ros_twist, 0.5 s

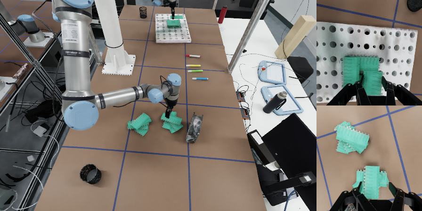R 467 -543 75, -1 -6 -100, 27 96 -6, 87. L 463 704 105, 9 8 -99, -11 99 7, 60. Camera 419 -1140 1004, -3 57 -82, 100 7 1

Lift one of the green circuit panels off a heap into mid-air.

right_twist: {linear: {x: 0.001, y: 0.002, z: 0.001}, angular: {x: 0.00, y: 0.00, z: 0.01}}
right_gripper: {position: 0.087}
left_twist: {linear: {x: 0.000, y: 0.000, z: 0.000}, angular: {x: 0.00, y: 0.00, z: 0.00}}
left_gripper: {position: 0.026}
